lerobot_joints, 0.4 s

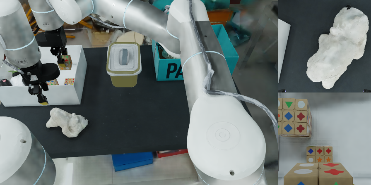R joints -111 4 23 60 -90 -2 58, 812 283 198, 0 1 -100, 100 -1 0, 49. L joints 89 96 -5 121 89 -5 -36, 606 325 201, 0 0 -100, -98 -20 0, 69. Camera 47 -20 870, 64 -3 -77, -5 -100 0
{"right_j1.pos": -110.6, "right_j2.pos": 4.4, "right_j3.pos": 22.7, "right_j4.pos": 59.6, "right_j5.pos": -90.2, "right_j6.pos": -1.8, "right_j7.pos": 57.7, "right_grip.pos": 58, "left_j1.pos": 88.6, "left_j2.pos": 95.6, "left_j3.pos": -5.4, "left_j4.pos": 120.9, "left_j5.pos": 89.2, "left_j6.pos": -5.2, "left_j7.pos": -36.1, "left_grip.pos": 82}

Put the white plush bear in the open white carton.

{"right_j1.pos": -116.2, "right_j2.pos": -0.3, "right_j3.pos": 16.4, "right_j4.pos": 54.3, "right_j5.pos": -85.0, "right_j6.pos": 7.8, "right_j7.pos": 56.6, "right_grip.pos": 8, "left_j1.pos": 88.0, "left_j2.pos": 97.0, "left_j3.pos": -4.5, "left_j4.pos": 122.7, "left_j5.pos": 90.1, "left_j6.pos": -4.6, "left_j7.pos": -34.0, "left_grip.pos": 83}
